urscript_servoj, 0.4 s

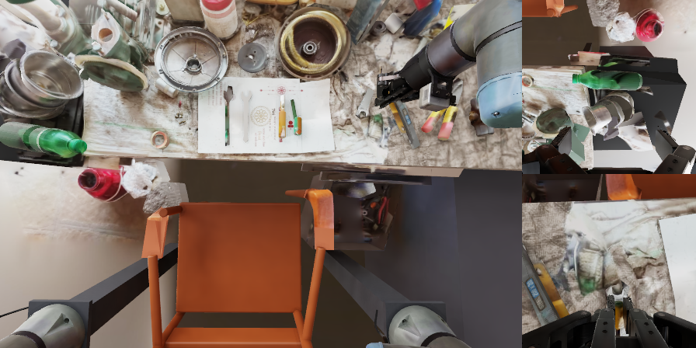R joints 85 -66 97 -118 -84 2, 605 -366 82, -5 13 -99, 12 98 12, 11. L joints 73 -126 113 -103 -82 -14, 371 538 410, 46 1 -89, 1 100 2, 87. Camera 374 -61 625, 8 0 -100, 0 -100 0
servoj([1.4822, -1.1499, 1.6922, -2.0581, -1.4575, 0.0348]) # right
rq_move(222) # right
servoj([1.2666, -2.2063, 1.9686, -1.7935, -1.4303, -0.2428]) # left
rq_move(1) # left

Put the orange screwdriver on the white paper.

servoj([1.7326, -1.1940, 1.7921, -2.1683, -1.5598, 0.1697]) # right
rq_move(254) # right
rq_move(0) # left
